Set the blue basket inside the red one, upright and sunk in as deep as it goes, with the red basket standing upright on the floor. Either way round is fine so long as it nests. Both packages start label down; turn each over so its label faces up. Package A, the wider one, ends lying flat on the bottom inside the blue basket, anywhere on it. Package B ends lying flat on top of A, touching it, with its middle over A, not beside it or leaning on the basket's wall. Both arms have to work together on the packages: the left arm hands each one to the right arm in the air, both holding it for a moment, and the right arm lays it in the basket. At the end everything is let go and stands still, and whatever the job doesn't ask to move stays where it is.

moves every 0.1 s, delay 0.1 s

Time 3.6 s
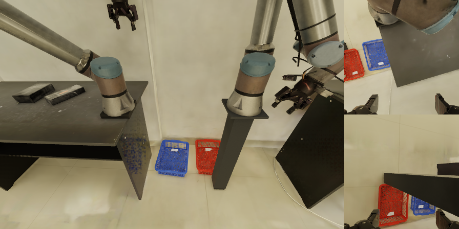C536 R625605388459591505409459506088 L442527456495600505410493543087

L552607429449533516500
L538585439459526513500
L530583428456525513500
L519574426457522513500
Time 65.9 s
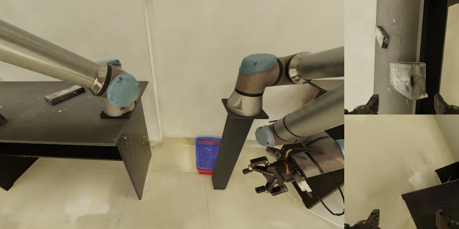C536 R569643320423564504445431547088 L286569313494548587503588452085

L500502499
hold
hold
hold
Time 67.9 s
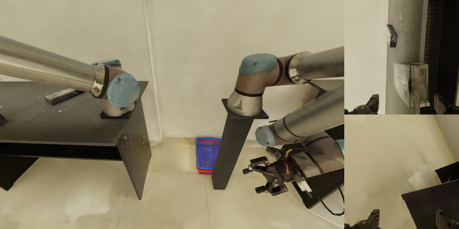C536 R569643320423564504445431547088 L286581320494529596502596471085

L498515512509500500500
L498515512509500500500
L499515512509500500500
L499516513510501501500
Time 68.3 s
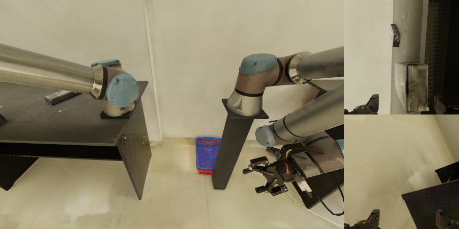C536 R569643320423564504445431547088 L285585323494521598502598479085

L499517514510501501500
L498518515511500501500
L498519515511500501500
L498515512509500500500
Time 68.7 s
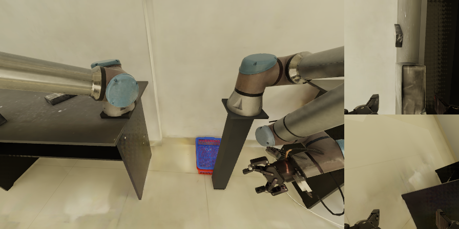C536 R569643320423564504445431547088 L285589327494512599501599488085

L498513514507500500500
L498511516507500500500
L498508519505500500500
L498505522504500500500
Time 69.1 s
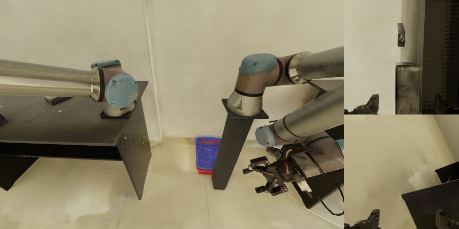C536 R569643320423564504445431547088 L285592330494506600501600494085

L498503523504500500500
L499502525503500500500
L498501525
L498499525503500500500
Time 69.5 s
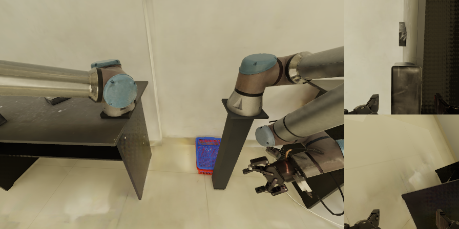C536 R569643320423564504445431547088 L285594336494503600501600497085

L498499525
L498499525
L498499520502500500500
L499498516
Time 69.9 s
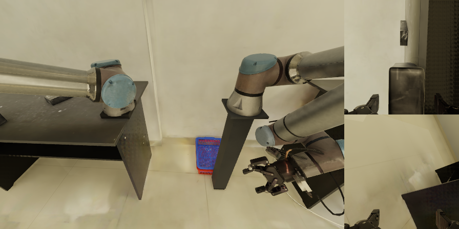C536 R569643320423564504445431547088 L284594341494501600501600499085

L499498511
L499498507
L499498505
L499498504500500501460
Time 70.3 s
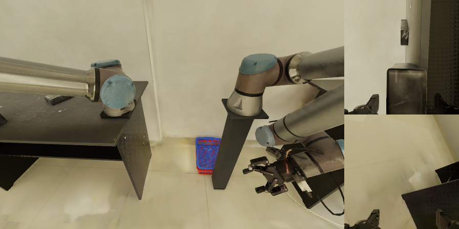C536 R569643320423564504445431547088 L284594344494500600501600500085

L499498504500500501460
L499498503500500501460
L499498502
L499498501500500500460
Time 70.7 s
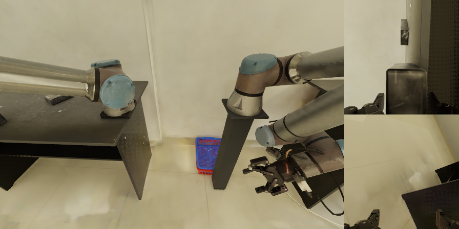C536 R569643320423564504445431547088 L284594345494500600500600500053

L499498501500500500460
L499495501500500500460
L499492500500500500460
L500486500500500500460
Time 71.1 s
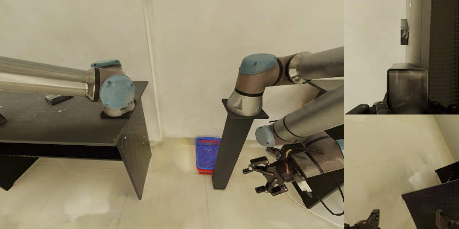C536 R569643320423564504445431547088 L284594345494500600500600500049

L500482499
L500478499
L500478498
L500477497
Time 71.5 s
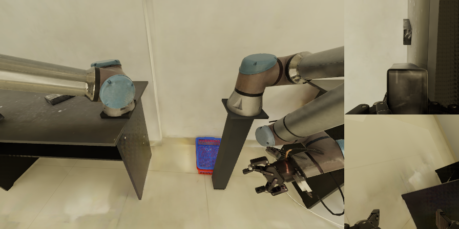C536 R569643320423564504445431547088 L284590345494500600500600500049

L500476495
L500476493
L500475492
L500475491
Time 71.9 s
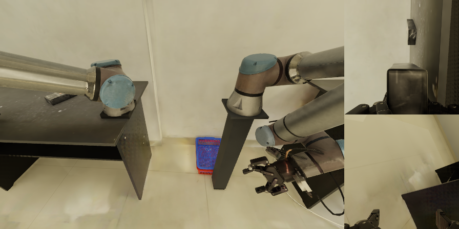C536 R569643320423564504445431547088 L284584344494500600500600500049

L500474491
L500474491
L500474491
L500480493
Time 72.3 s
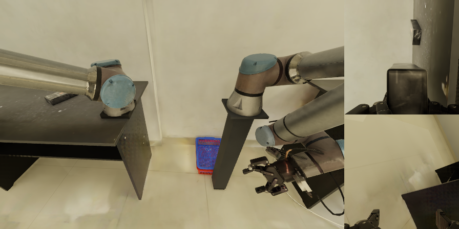C536 R569643320423564504445431547088 L284578342494500600500600500049

L500480493
L500480493
L500484494
L500488495
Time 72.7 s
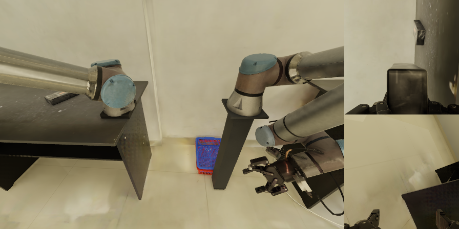C536 R569643320423564504445431547088 L284574341494500600500600500049

L500493496
L500496497
L500498498
hold
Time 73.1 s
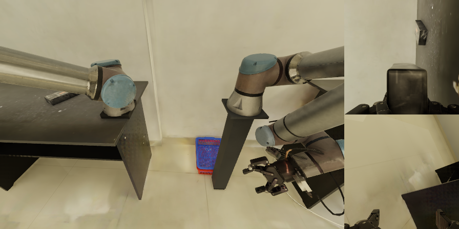C536 R569643320423564504445431547088 L284572340494500600500600500049

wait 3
L503501497
L514503487499501499490
L530505472498503498490
L552508454496504496490
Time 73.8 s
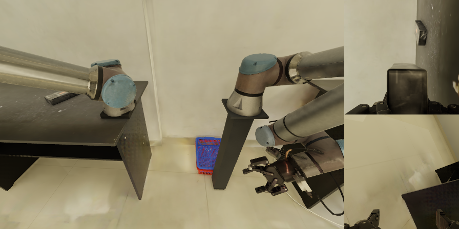C536 R569643320423564504445431547088 L285572338494501600500600499049

L575512435494506493490
L599517418492507491490
L583515432493505492490
L601519423490506490490
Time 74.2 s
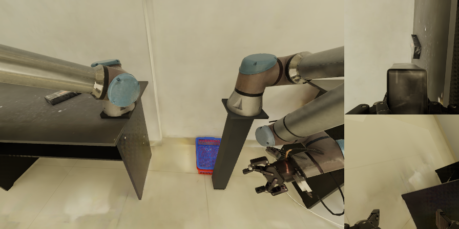C536 R569643320423564504445431547088 L304575322499506600505600494049

L620524415487506488490
L600521432489505490490
L623527421486505487490
L593521443489503490490
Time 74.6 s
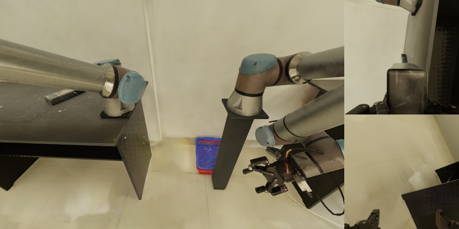C536 R569643320423564504445431547088 L329580304505515599513598485049

L619527432485503486490
L592521449488502488490
L623527437484502484490
L596521452488501487490
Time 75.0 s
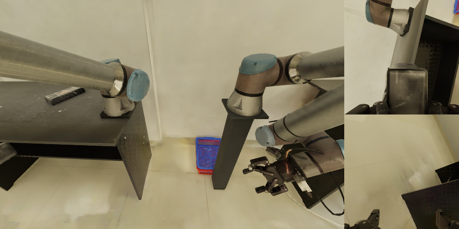C536 R569643320423564504445431547088 L354586289509525596523594474049

L628527441483501482490
L600521456487500486490
L631526447482499481490
L602520461486499485490
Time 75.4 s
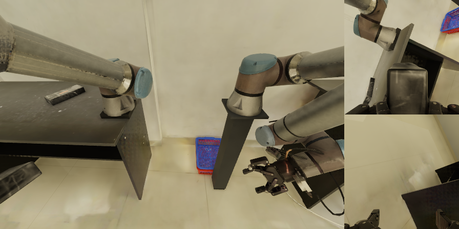C536 R569643320423564504445431547088 L381591277514535593534586463049

L632524454482498480490
L602518466486498484490
L630520462482497479490
L600515472486498483490
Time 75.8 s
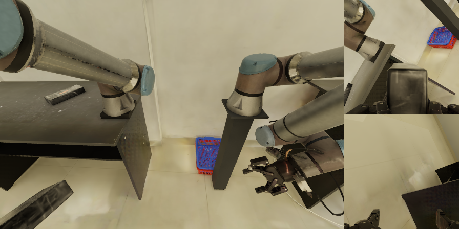C536 R569643320423564504445431547088 L409597267518545588547574452049

L625516470483497479490
L642515471481495475490
L617512478485496479490
L627510480483495477490
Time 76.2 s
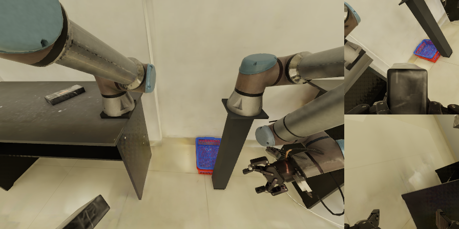C536 R569643320423564504445431547088 L439600259525553581560557444049

L625508485484494477490
L623506488484494477490
L610503492486494480490
L585502496489495484490
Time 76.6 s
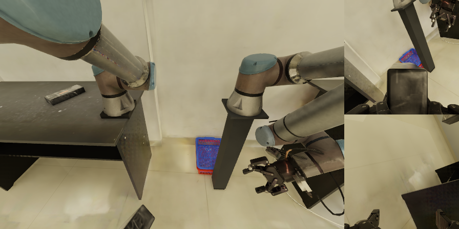C536 R569643320423564504445431547088 L468602256532558575571538441049

L556501498493497489490
L533500500496498494490
L517500500498499497490
L508500501
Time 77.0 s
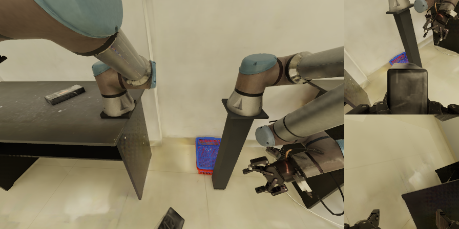C536 R569643320423564504445431547088 L482602255535559573576528441049

L503500501
L501501501
L500501500
L511508504501501500490
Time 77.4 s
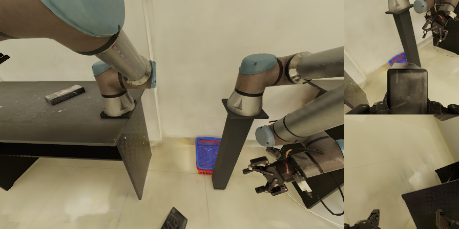C536 R569643320423564504445431547088 L483602256535560572576527441049

L540527516506503502490
L581554536512505505490
L622584564520508510490
L606574559518506509490
L579557547514505507490
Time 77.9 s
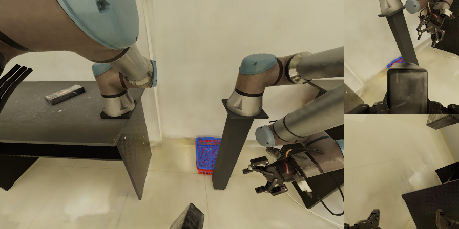C536 R569643320423564504445431547088 L503615265536554577572537441049

L591567567517505510490
L606582592521506513490
L591571582518505512490
L568554565514504509490
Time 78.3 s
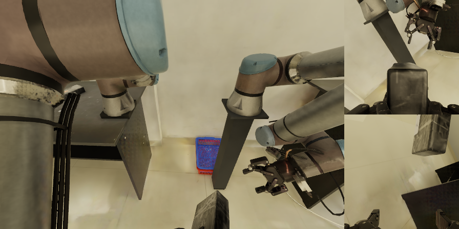C536 R569643320423564504445431547088 L528633284535544583565552445049

L568558577515504512490
L566559584516504513490
L554549571513503511490
L544542563512503510490
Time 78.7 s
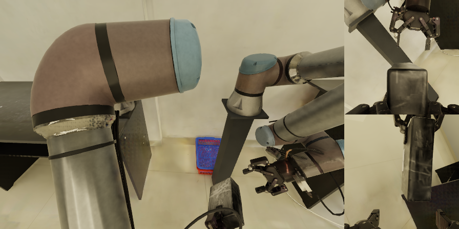C536 R569643320423564504445431547088 L542645299534538586559563449049

L527528542508502506490
L515517526505501504490
L508510515503501502490
L503506507
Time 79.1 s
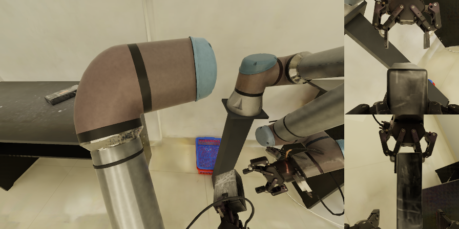C536 R569643320423564504445431547088 L548651309533535588555568452049

L501504504
L500503502
L499502501
hold
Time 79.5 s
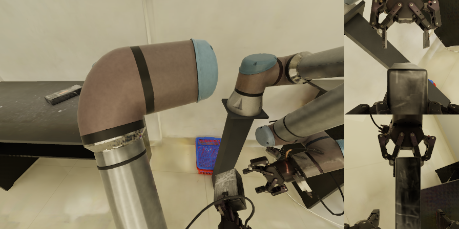C536 R569643320423564504445431547088 L549652310533534588554569452049

hold
hold
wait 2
R495503500500501500486
R490507500500501500486
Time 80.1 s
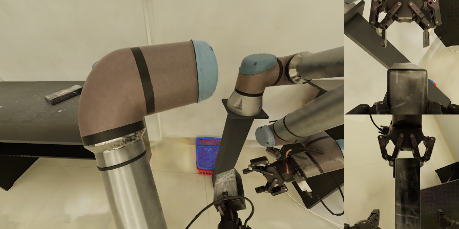C536 R569643320423564504445431547088 L548652310533534588554569453049

R486511500499501500486
R483513500
R481514501
R480515501
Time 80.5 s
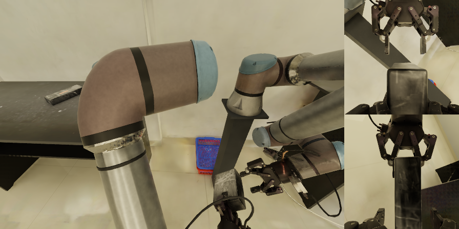C536 R565646320423564504445431548074 L548652310533534588554569453049

R480515501
R480515501
R484512501
R484512501
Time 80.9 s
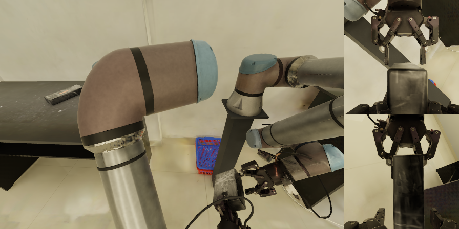C536 R561649320423564504445431548074 L548652310533534588554569453049

R484512501
R483513501
R485512501
R489509501
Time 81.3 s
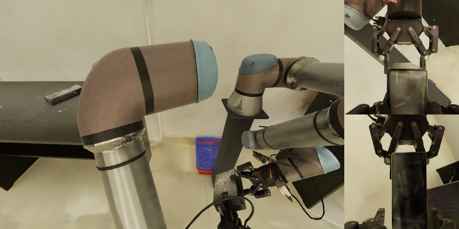C536 R557652321423564504445431548074 L548652310533534588554569452049

R493506501
R495504501500500501460
R496503500501500501460
R498502500500500500460
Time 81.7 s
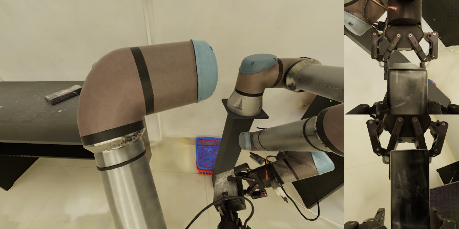C536 R555654321423564504446431548074 L548652309533534588554569452049

hold
R500500500500500500460
R500500500500500500460 L500500501500500500460
R500499500500500500460 L501500501500500500460
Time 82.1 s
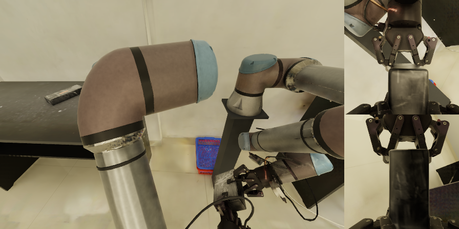C536 R555654321423564504446431548046 L548652309533534588554569452046

R500499500500500500460 L501500501500500500460
R501499499500500500460 L501500500500500500460
hold
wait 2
L501499500500500500528
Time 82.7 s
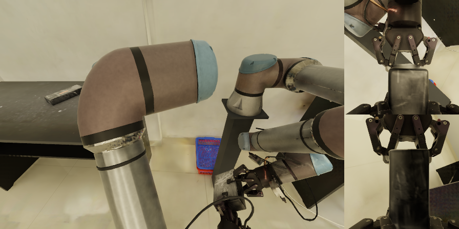C536 R554654321423564504446431548046 L548652310533534588554569452046

L500499499500500500528
L498497494500500500540
L496495489500500500540
L493494484500499500536
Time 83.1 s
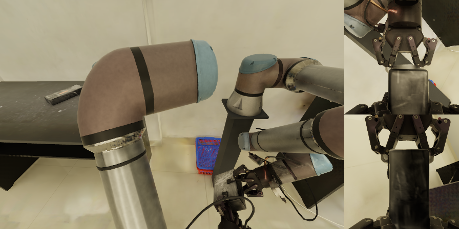C536 R554654321423564504446431548046 L549651309533534588554569453066

L491493480500500500521
L491492479500500500507
L491493481
L491494482
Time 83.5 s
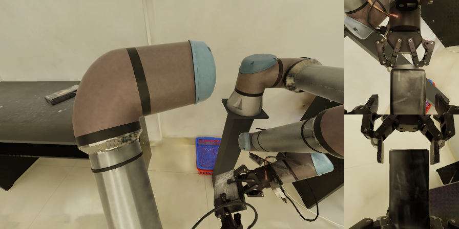C536 R555654321423564504446431548046 L547649304533534588554569452087

L491495484
L493497488
R499499501 L493496489
R499497501 L494496491
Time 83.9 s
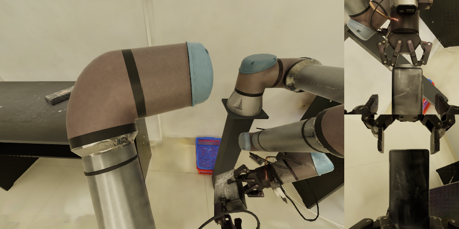C536 R555654321423564504446431548046 L546647300533534588554569452087

R499496501 L494495491
R499495500 L495495492
R500490500 L494492490
R500486500 L494488489
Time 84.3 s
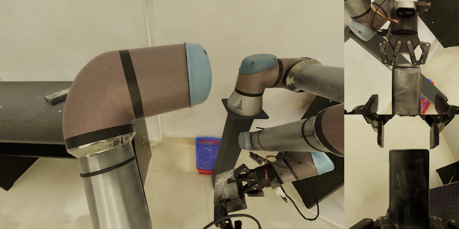C536 R555653321423564504446431548046 L545646299533534588554569453087

R500481500 L493485487
R500480500 L493483486
R500484500 L494487489
R500489500 L496491492
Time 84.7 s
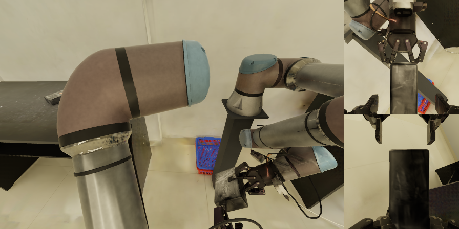C536 R555648321423564504446431548046 L544643296533534588554569453087

R500494500 L497495495
R500497500 L498498497
L498499498
L498500499
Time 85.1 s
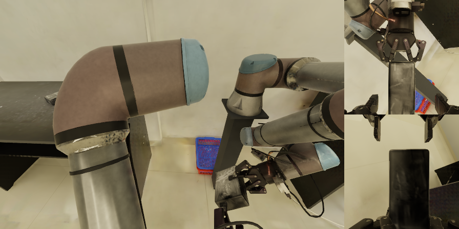C536 R555647321423564504446431548046 L543642295533534588554569453087

L498500499
hold
hold
hold
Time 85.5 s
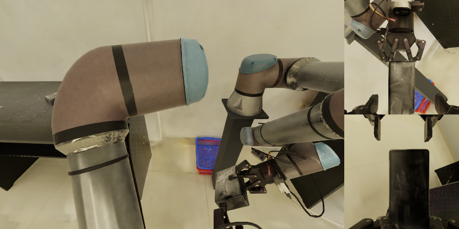C536 R555647321423564504446431548046 L543642295533534588554569453087

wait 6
R504503499502498499490
R515511498508492496490
R533524498516484491490
R555537500526474485490
R577548506536464479490
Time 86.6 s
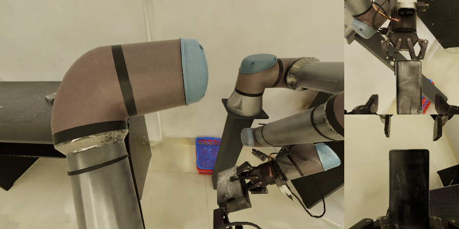C536 R559651321426567503439430537046 L543642295533534588554569452087

R596556516545455475490
R610558532552448472490
R588545530542458478490
R592541545545455478490
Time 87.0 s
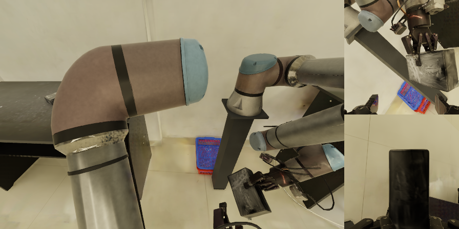C536 R582664325439579506421441485046 L543642295533534588554569452087

R593536559547453478490
R597532575552449476490
R595525588554448476490
R571516572542460481490
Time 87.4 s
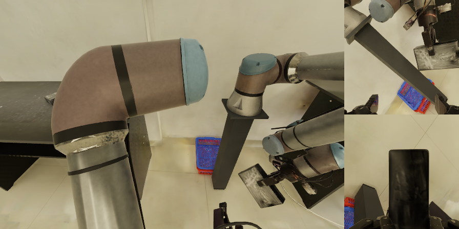C536 R604673339450585517428471437046 L543642295533534588554569452087

R561509573539464483490
R550503570535468485490
R542500565531472487490
R532498553525478490490
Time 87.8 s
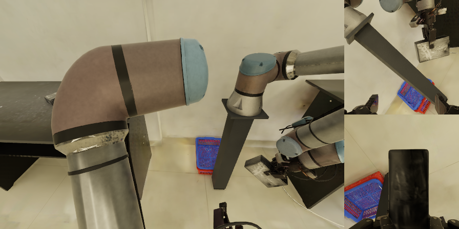C536 R619676357455584531450505414046 L543642295533534588554569452087

R521497536517485493490
R512498522510491496490
R507498511505496498490
R504499505503498499490
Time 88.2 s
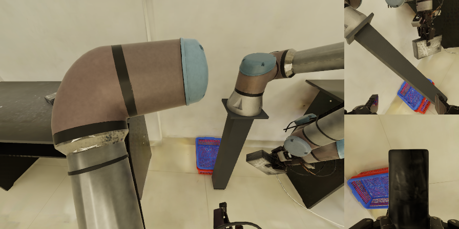C536 R624675366455582537461519410046 L543641295533534588554569452087

R502499502
hold
hold
R502501502500499499490
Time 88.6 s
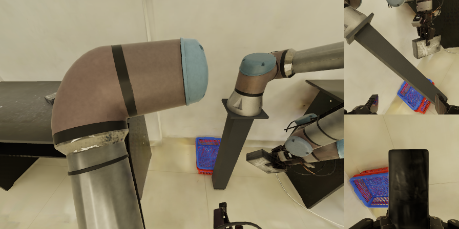C536 R624675366455581537462521410046 L543641295533534588554569452087

R506507510502494498490
R510516523505488496490
R515527541509480495490
R516538561514472493490
